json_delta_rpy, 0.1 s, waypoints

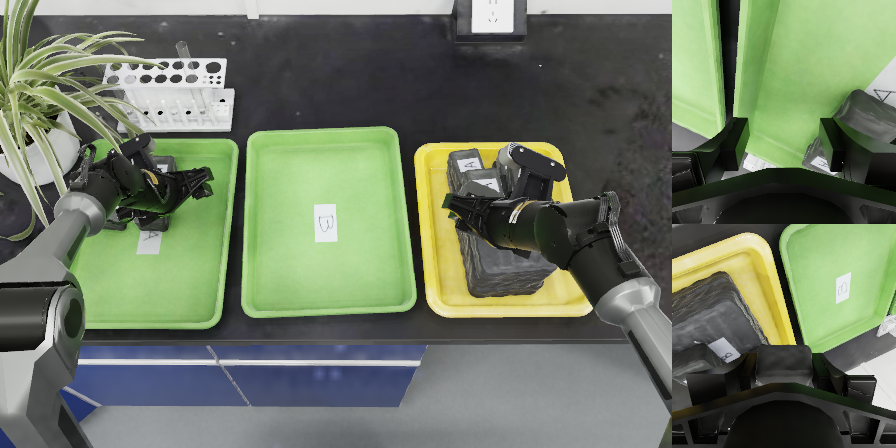R 357 -180 202, 50 22 -84, 20 91 35, 53. L 461 272 79, 42 -20 -89, -28 90 -34, 62. Camera -25 6 896, 48 1 -88, 2 -100 -1

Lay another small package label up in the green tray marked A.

{"right": {"position": {"x": 10.2, "y": 26.5, "z": -7.2}, "rotation": {"roll": 11.3, "pitch": 7.6, "yaw": -8.6}, "grip": 0.13}, "left": {"position": {"x": -3.5, "y": -58.6, "z": 1.4}, "rotation": {"roll": -14.3, "pitch": 8.2, "yaw": 6.6}, "grip": 0.99}}
